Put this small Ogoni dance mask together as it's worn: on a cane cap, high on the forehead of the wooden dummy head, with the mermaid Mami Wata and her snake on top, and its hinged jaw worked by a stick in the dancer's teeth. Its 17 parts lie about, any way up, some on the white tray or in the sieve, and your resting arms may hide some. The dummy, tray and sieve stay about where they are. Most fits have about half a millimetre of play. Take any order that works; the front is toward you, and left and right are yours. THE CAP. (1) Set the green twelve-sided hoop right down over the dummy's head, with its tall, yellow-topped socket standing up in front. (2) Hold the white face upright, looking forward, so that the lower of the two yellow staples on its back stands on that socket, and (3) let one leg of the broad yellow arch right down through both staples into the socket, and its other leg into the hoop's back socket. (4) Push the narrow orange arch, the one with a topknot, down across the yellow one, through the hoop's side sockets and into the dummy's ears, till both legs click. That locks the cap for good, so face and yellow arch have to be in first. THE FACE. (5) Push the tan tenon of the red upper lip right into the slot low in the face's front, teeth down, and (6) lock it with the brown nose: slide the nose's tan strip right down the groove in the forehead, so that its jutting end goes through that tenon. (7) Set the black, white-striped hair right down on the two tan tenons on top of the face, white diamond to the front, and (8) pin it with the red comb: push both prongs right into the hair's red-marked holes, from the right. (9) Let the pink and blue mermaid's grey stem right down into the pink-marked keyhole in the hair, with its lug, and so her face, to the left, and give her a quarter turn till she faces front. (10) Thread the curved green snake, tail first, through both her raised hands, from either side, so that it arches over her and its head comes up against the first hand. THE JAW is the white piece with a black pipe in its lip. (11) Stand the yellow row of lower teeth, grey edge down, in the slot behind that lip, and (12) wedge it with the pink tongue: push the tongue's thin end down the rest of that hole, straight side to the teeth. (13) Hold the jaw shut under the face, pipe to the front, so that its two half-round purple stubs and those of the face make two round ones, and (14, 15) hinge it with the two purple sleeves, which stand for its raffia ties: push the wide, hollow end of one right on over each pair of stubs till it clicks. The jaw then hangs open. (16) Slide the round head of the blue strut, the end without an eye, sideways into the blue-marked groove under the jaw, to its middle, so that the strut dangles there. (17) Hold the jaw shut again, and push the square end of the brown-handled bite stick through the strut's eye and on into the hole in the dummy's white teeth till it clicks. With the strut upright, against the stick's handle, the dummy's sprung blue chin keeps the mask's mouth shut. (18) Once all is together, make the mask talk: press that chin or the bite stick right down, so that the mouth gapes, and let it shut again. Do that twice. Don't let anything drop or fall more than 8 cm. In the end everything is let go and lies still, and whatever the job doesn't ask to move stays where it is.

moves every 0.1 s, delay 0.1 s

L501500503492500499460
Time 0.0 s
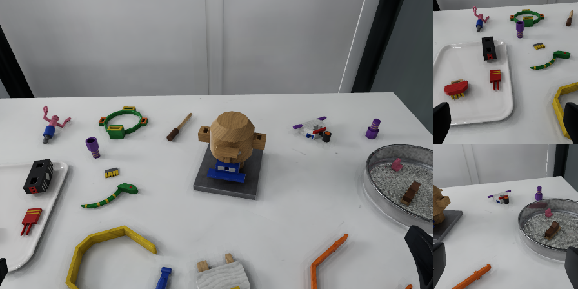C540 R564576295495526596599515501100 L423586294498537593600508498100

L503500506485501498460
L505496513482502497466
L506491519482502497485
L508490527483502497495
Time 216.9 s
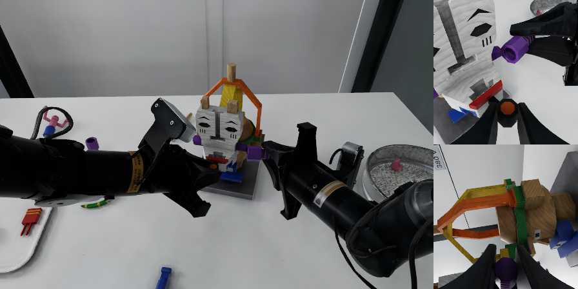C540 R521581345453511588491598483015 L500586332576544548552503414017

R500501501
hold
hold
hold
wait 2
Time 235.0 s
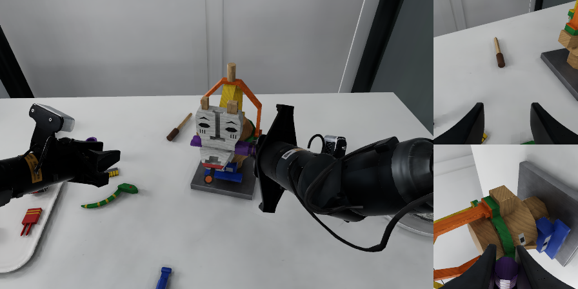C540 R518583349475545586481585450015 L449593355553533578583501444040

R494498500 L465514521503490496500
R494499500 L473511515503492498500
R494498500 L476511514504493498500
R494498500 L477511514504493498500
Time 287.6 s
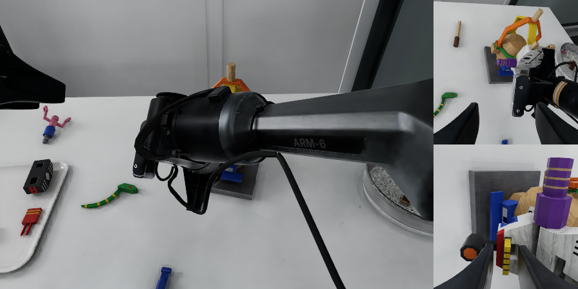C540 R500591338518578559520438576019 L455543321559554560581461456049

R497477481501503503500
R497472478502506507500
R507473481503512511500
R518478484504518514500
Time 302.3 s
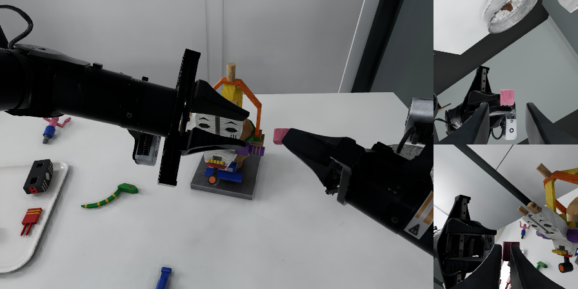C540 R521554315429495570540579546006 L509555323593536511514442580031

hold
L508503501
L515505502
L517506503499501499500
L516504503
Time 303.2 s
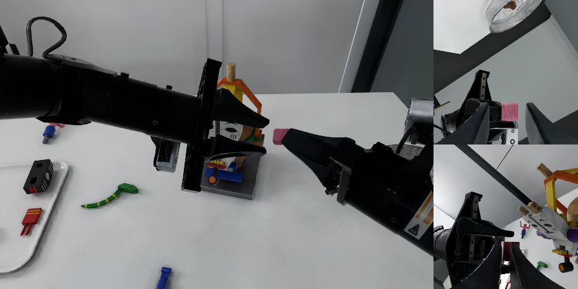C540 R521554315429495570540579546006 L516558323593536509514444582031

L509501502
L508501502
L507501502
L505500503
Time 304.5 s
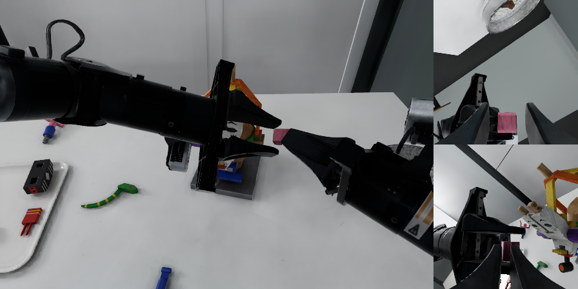C540 R521554315429495570540579546006 L519559323593536510514442581016

L500500500500500500484
L500500500500500500486
L500500500500500500486
L500500500500500500486
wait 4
R500500500500500500517
R500500500500500500517
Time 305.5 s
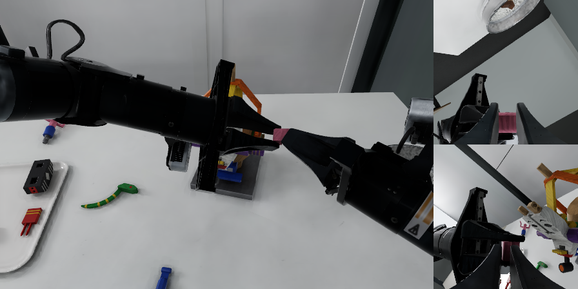C540 R521554315429495570540579546010 L519559323593536510514442580015

R507501493500500500512
R514501486
R518504482501499496500
R518506481502499493500
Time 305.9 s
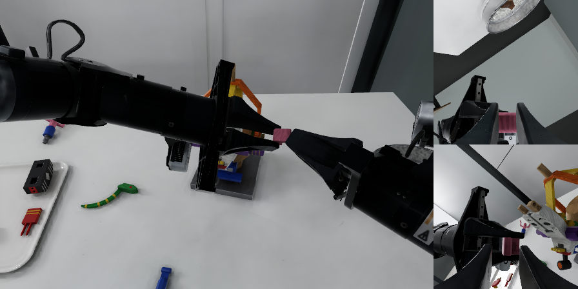C540 R523554313428495570540579547021 L519559323593536510514442580015

R517515490501498486500
R518524498500498481500
R518530509497498478500 L499502502507498503490
R517530518496498477500 L499503504514496507490
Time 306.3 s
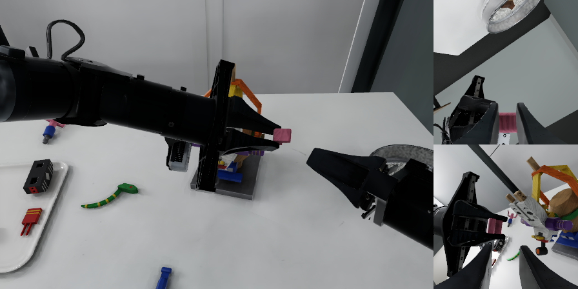C540 R529559310427505568551570550021 L519559324593536510514442580015

R513526521498497477529 L497505505519496510490
R511523520500496476529 L494506505521496512490
R508514513501497484515 L492509505522496513490
R507507508501500491500 L490510505522497513490
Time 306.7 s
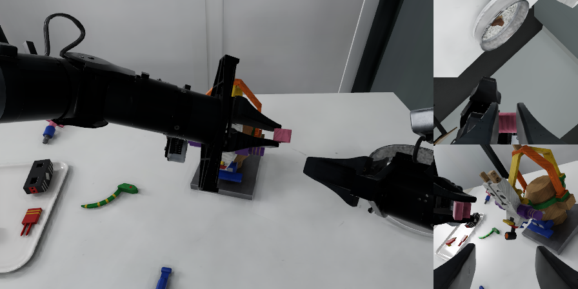C540 R531568316426526562564555554050 L519560326587542523517428567015

R505504504500502497500 L489510506522497514490
R505503504 L488510506521497514490
R505502503 L487510507521497514490
R504502503 L487510507521497514490
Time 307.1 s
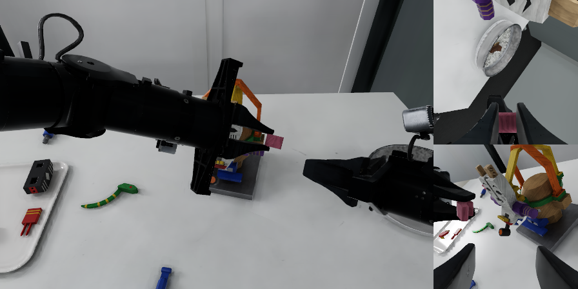C540 R532569316426527562565553554050 L517563328580548536526418550015

R504501503 L486510507521497515490
R503501502 L486510507522498516490
R502500502 L485509507522498516490
L485508507521498516490
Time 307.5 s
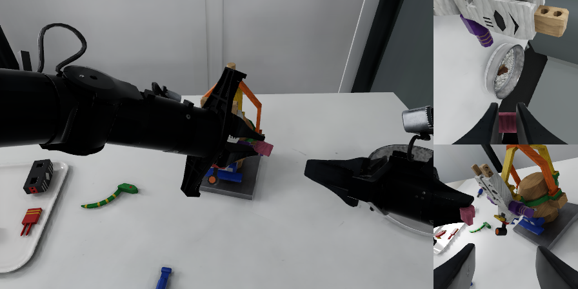C540 R532569316427528563566553553050 L514566329572550548539414532015

L485507507521498516490
L485507507521498516490
L485506507521499517490
L485506507521499517490
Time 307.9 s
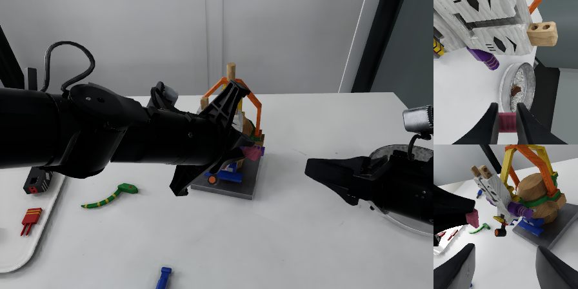C540 R533569317428528563566553553050 L511569331562550560552416516015

L485505507521499517490
L486504507521499517490
L486503507520499517490
L487503507520499518490
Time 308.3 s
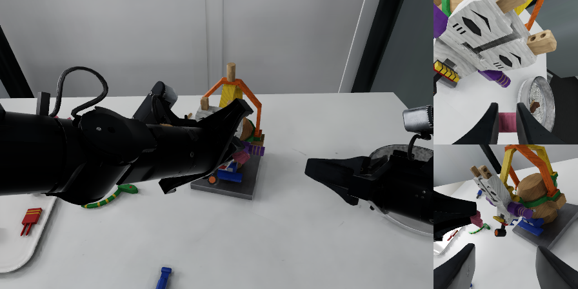C540 R533569317428528563566553553050 L508571332554547570565424501015

L487504507520500518490
L488506507519499518490
L489507507519499519490
L490507507519500519490
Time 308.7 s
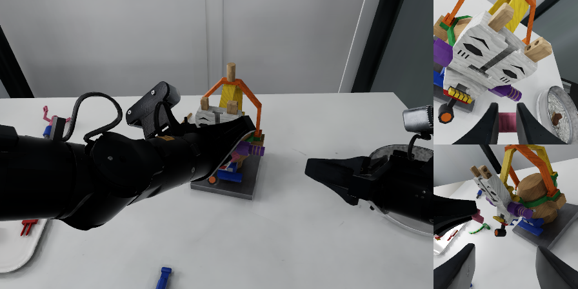C540 R533569317428528563566553553050 L505572334546541579577438488015

L490506507519500519490
L491505506519500519490
L492504506519499519490
L493504506519499519490
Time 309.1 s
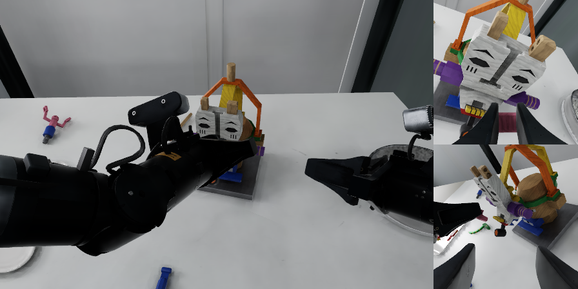C540 R533569317428528563566553553050 L503574336538534586588457478015

L493503507519499519490
L494503507519500520490
L496502507519500520490
L497502507519500519490
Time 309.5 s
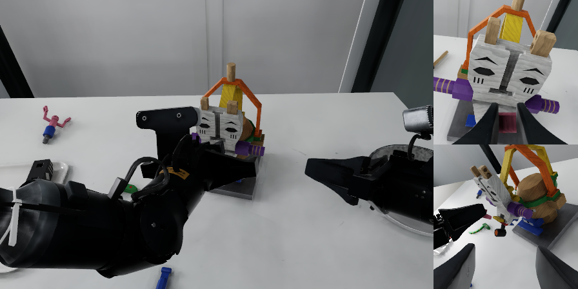C540 R533569317428528563566553553050 L501577338531524592594481473015

L498503506514500514490
L499503506509500509490
L500503505506501506490
L501503506505501504490
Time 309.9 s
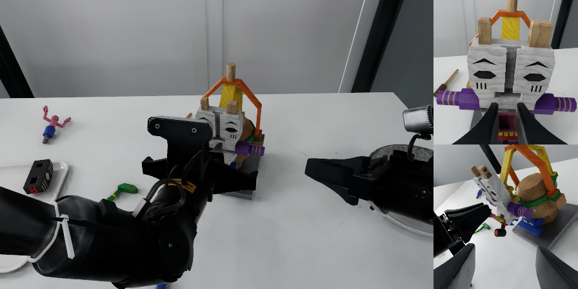C540 R533569317428528563566553553050 L501579340528517594596498472015

L502501506505501503490
L501498505504500502490
L500498503503500501490
L500499503
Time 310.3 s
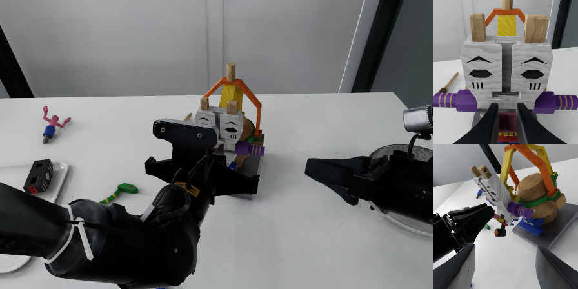C540 R533569317428528563566553553050 L502581341528516595596502471015

L499497502
L499496502
L499496502
L499498501
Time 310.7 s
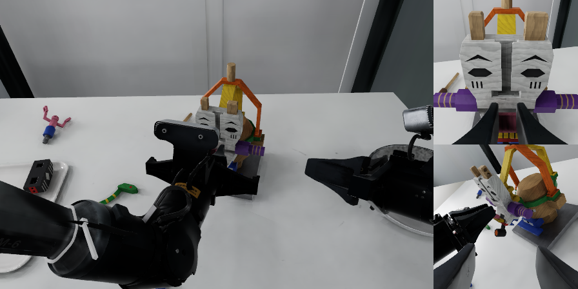C540 R533569317428528563566553553050 L502580341528515595596502471015

L500499501
hold
hold
hold
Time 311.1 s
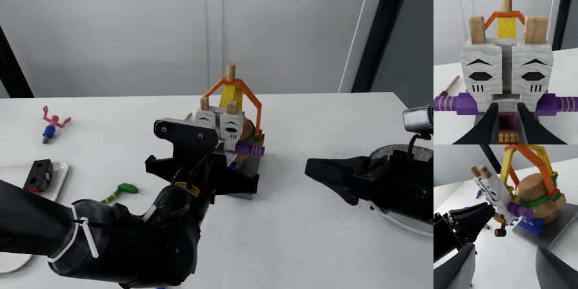C540 R533569317428528563566553553050 L501580342528514595596503471015

hold
L500503501497501501490
L500506503493501502490
L501508504490502503490
L502505502492502502490
L502504502495501501490
L502504501
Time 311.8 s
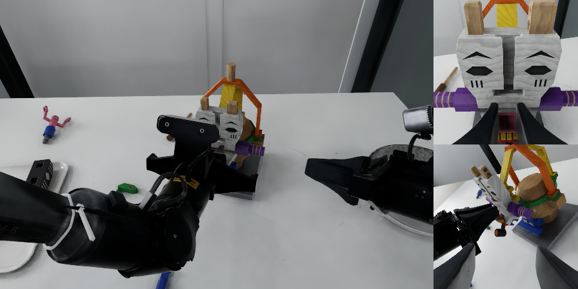C540 R533569317428528563566553553050 L502582343529521593595504470015

L501503501
L501503500
L501503500
L501503499
L501504499
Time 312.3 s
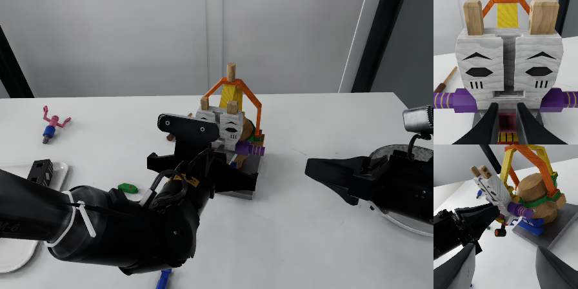C540 R533569317428528563566553553050 L502583343529522593595503470015

L501504500
L501504500
L501503500
L501504500
L501505501
L501506502
L500500500500500500490
hold
L500500499
hold
L499497497
L498495494
L498495495
L498495496
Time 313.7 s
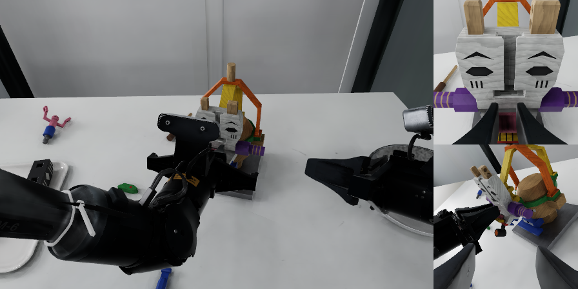C540 R533569317428528563566553553050 L502582343528522593595503470015

L499497496
L499497496
L500497496
L500497496
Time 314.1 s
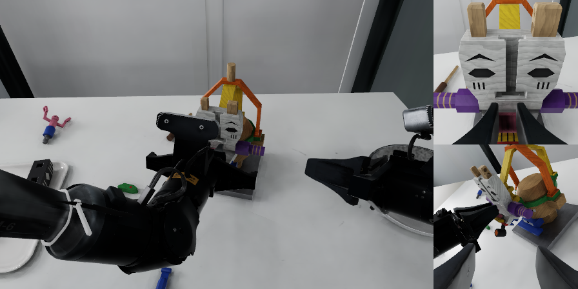C540 R533569317428528563566553553050 L501582343528522593595503470015

L499498497
L499499498
hold
hold
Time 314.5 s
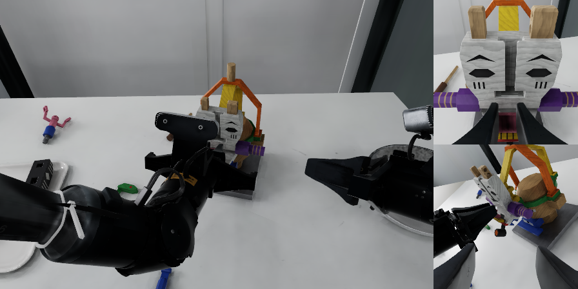C540 R533569317428528563566553553050 L501581342529523593595503470015

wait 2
L501501500501500499490
L502502500
L502502501
L501502501
L501503501
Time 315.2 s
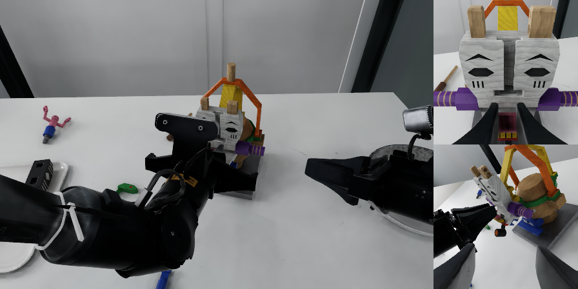C540 R533569317428528563566553553050 L501581342529522593595502470015

L501502501
L501502501
L501502501
L501503502
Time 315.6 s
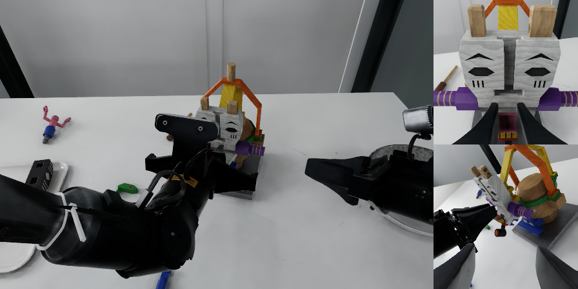C540 R533569317428528563566553553050 L501582342529522593595502470015

L501503502
L501502501
hold
L500502501
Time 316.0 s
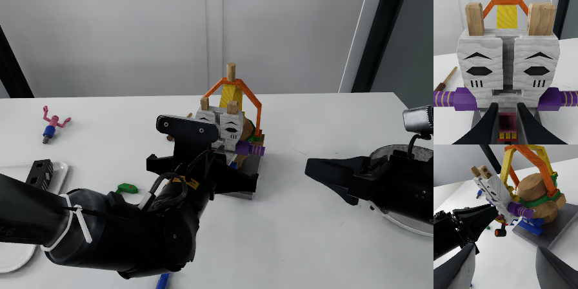C540 R533569317428528563566553553050 L502582342529521593595502470015

L500503502
L501504503
L501504503
L501505503
L501506503
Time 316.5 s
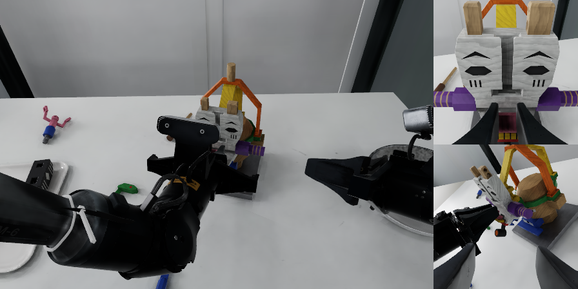C540 R533569317428528563566553553050 L502582342529520593595503470015

L501507504
L501507504
L501507504
L501508504
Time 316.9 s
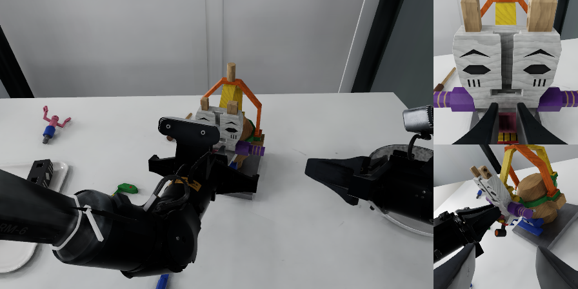C540 R533569317428528563566553553050 L502583343529520594595503470015

L501508504
L501508504
L501507503
L500506502
